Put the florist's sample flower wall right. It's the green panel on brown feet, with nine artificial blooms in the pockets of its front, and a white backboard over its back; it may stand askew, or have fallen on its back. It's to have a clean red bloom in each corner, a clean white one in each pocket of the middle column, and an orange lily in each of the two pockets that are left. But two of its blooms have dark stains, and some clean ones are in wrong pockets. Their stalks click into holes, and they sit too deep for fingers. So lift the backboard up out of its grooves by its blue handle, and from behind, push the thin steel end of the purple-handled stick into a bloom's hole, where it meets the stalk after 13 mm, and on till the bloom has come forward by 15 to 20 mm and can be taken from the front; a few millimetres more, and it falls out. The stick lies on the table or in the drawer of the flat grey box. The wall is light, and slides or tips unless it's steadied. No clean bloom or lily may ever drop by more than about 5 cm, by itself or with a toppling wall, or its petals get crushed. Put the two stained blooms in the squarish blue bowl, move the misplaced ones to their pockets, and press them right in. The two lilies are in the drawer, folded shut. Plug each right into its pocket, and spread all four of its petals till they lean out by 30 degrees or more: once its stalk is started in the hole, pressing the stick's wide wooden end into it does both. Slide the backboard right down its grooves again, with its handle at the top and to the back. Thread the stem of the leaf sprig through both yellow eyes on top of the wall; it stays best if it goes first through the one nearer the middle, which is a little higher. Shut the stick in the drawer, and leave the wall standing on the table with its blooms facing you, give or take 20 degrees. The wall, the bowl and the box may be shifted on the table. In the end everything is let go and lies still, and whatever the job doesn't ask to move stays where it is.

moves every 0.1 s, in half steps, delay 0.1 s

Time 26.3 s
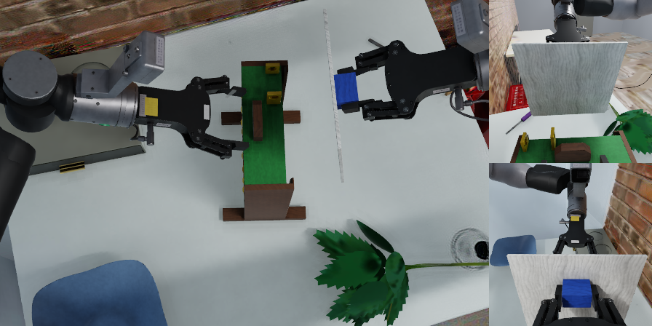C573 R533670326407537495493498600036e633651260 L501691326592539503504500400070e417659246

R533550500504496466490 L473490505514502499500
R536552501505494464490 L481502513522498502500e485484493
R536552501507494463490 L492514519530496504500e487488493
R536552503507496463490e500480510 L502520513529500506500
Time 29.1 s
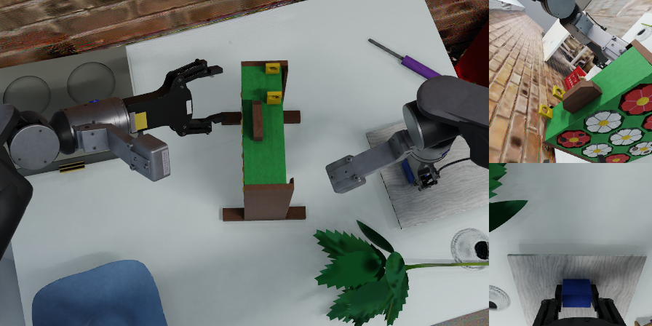C573 R572739322516599505472500596036e623644278 L494704340585535539503571429064e415663240

R499510504
R497510504
R498510500
R496506497500500500520
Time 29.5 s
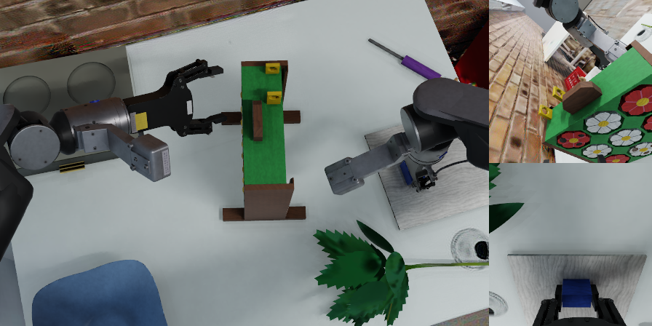C573 R572742322516599505472500596036e622643279 L494704340585535539503571429064e415663240

R496502497500500500520
R496502497500498500515
R496502497
R496502497
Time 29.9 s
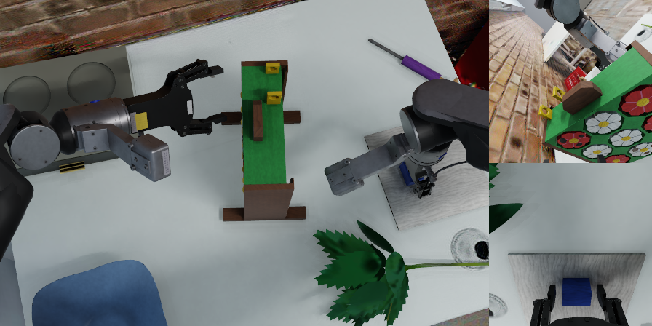C573 R572743322516599505472500596054e622644279 L494704340585535539503571429064e415663240

hold
hold
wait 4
R496468501500502500500
R492436500500502502500
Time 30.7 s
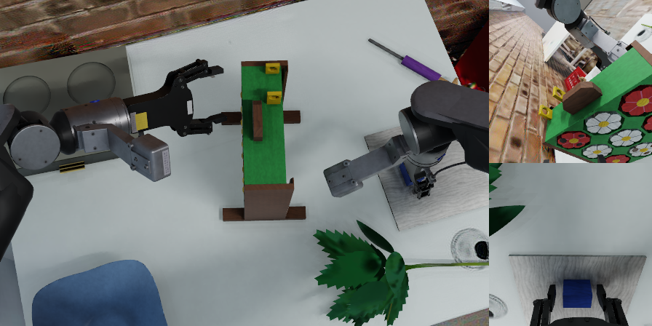C573 R572743322516599505472500596054e622644279 L494704340585535539503571429064e415663240

R500442524504512511500
R510464543507522518500
R525484551506528521500
R530496555505530525500
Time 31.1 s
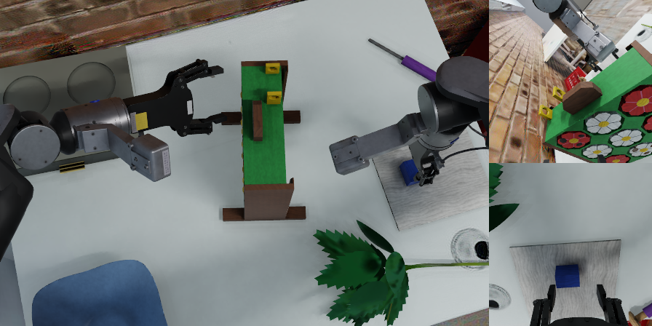C573 R571733326507600505481497598054e625641276 L494704340585535539503571429064e415663240

R537500554505532525500
R537498554504532523500
R535498553504532523496
R534498555505532525500
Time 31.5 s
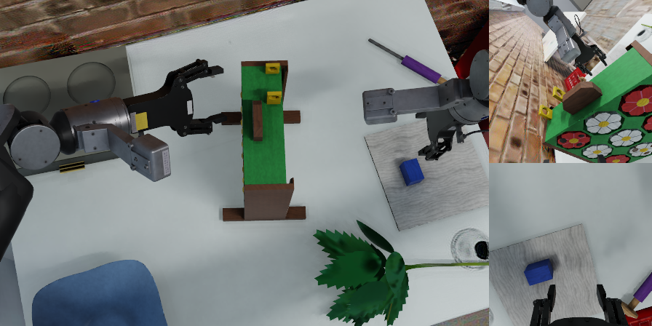C573 R575733335491599507501493600054e629640272 L494704340585535539503571429064e415663240

R537500554503532525500
R537500554504532523500
R534500555504532523500
R535500553503532525500
